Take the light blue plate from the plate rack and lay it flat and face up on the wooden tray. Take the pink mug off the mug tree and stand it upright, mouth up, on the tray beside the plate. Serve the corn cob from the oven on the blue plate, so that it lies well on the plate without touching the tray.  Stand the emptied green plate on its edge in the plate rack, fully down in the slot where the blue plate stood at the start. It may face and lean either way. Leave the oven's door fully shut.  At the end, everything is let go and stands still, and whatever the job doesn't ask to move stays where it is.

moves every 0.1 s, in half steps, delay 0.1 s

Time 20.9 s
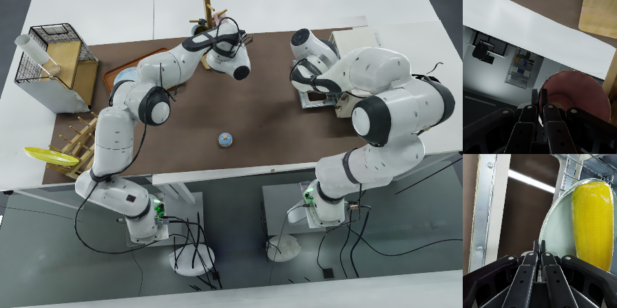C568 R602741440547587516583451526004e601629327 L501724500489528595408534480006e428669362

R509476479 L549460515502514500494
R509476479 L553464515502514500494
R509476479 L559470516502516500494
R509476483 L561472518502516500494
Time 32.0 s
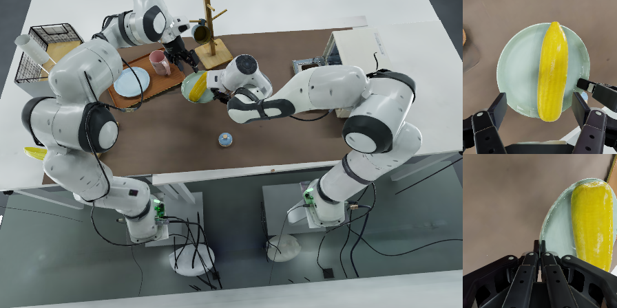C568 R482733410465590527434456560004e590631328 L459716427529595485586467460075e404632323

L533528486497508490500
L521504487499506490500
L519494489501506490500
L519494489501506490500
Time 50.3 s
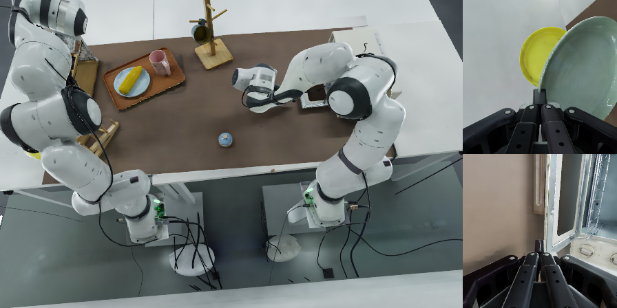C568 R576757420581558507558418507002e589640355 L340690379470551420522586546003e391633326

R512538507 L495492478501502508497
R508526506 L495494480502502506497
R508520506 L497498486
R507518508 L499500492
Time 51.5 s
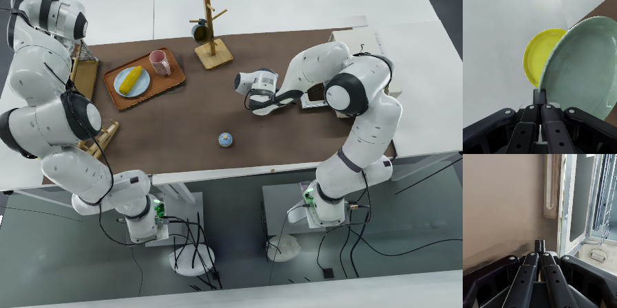C568 R578762421582558507557418505002e589642358 L339690375467551421519586547003e392632322

R498496502 L500500506
R498496502 L500500506
R498496502 L500500506
R498496502 L500500504
R498496502 L500500504
R498496500
R498496500
hold
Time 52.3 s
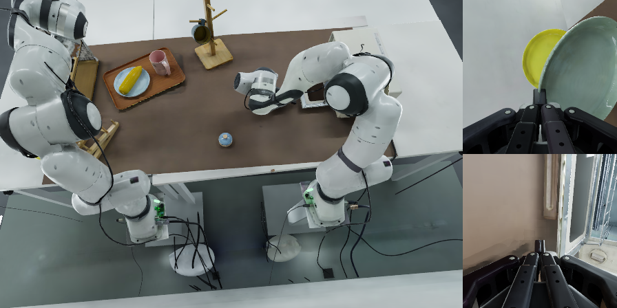C568 R578762421581558507557418505002e589642358 L339690376467551421519586547003e392632323

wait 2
L502498498
R518498499 L502514496498500496497
R534498500 L502528496498502494497
R552496501 L500548494501502492497
R566494502 L501564492503502492497
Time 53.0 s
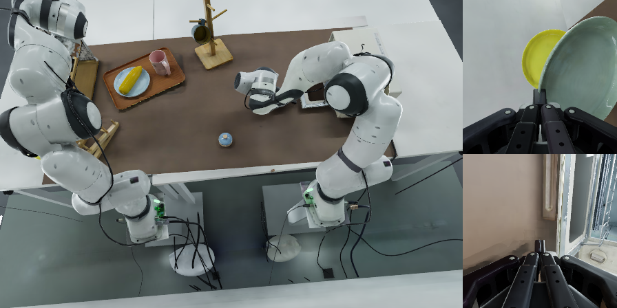C568 R580762422582557507557418504002e590642358 L339691376467551420520586547003e392633323

R566476500 L503578490506502492497
R560456498 L505582486508500493497
R554430495 L507576484510500493497
R555408493 L507568482513500491497
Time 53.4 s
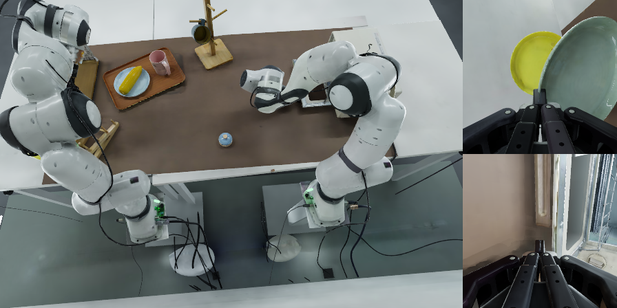C568 R586760424581558507558419504001e592639354 L338701377467552421522585547003e391633324

R551398491 L507562478515498491497
R547394485 L508556476517498491497
R549396481 L508554472519498491497
R551400479 L510550471521498491497
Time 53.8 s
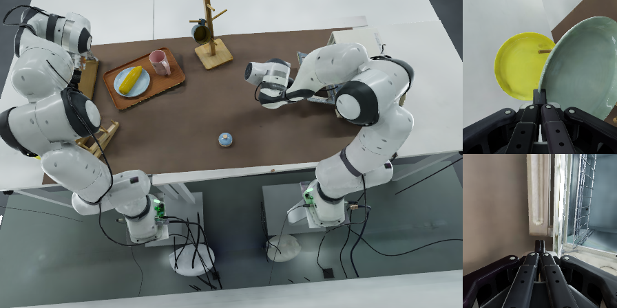C568 R590746426581557509557418504001e594635345 L337708376468556423524583550003e391633323

R560406478 L510548469521498491497
R566412476494502500498 L510548467521498491497
R574420477494502500498 L512536469516498493497
R578428477494502500498 L514524473514498493497
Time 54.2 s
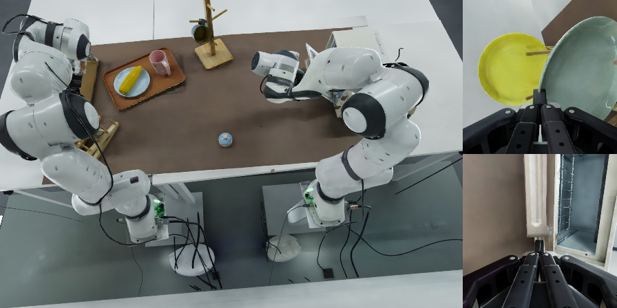C568 R597733427582556510556417504001e596631334 L336713375469560426526580554003e391632321

R581440479494502502498 L516522477512498495497
R581450481494502504498 L515520481510498495497
R565460482496500506498 L515520481508498495523
R545466481496500506498 L515520483508498495523
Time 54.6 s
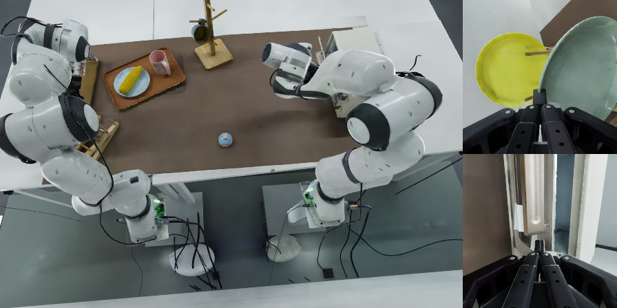C568 R608723427583556508556417504001e597629326 L336714374469561428526579556003e392631319

R481452477496498504498 L513518483508498495523
R424436473496498504498 L509510485504498496510
R396430469496500504498 L513484509
R390428471494500504498 L518464533
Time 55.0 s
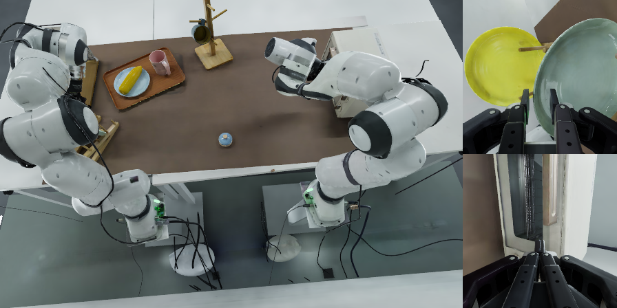C568 R603716426583556510556417503001e597629322 L338716372472565429527576559026e392631316

R425452477492502503498 L523440556
R463476484492502503498 L526420570
R491498489490504503498 L525386574
R501508490490504503498 L523364576494498500500
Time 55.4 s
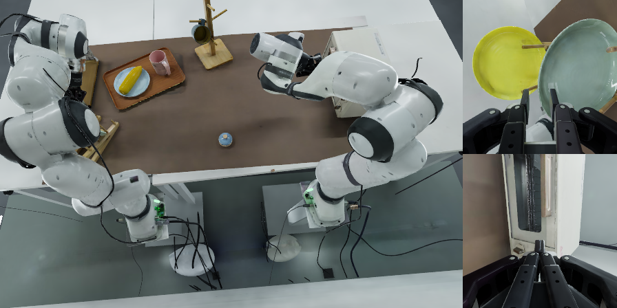C568 R593709424582555512555417503001e596629321 L341707377470567432527575561026e393630316

R503508488490504503498 L518370569492500497500
R503508488490504503498 L514388563490500495500
R501508492492504503498 L505430548490500497500
R500506496494502504498 L500466538488500497500
